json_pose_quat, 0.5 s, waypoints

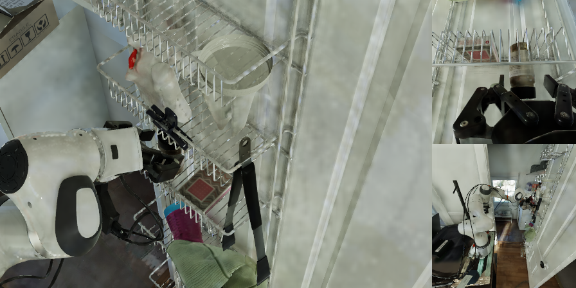R 652 395 313, 73 -19 -65, 26 97 1, 71. Camera 148 3 1227, 50 29 -82, 50 -87 0
{"arm": {"position": [0.652, 0.395, 0.313], "rotation": [0.414, 0.119, 0.901, -0.052], "gripper": 0.071}}

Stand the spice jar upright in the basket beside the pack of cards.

{"arm": {"position": [0.654, 0.393, 0.322], "rotation": [0.422, 0.121, 0.896, -0.059]}}
